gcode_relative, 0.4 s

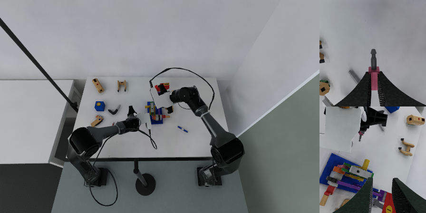R 324 -33 265, 30 59 -75, 74 36 57, 26. L 332 121 76, 61 19 -77, -75 -18 -64, 11. Camera -120 -36 980, 50 -1 -87, 0 -100 1

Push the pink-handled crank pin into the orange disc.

T2 G91 G1 X-0.1 Y-27.7 Z-26.8 A-0.7 B-5.0 C-5.8 S0.0
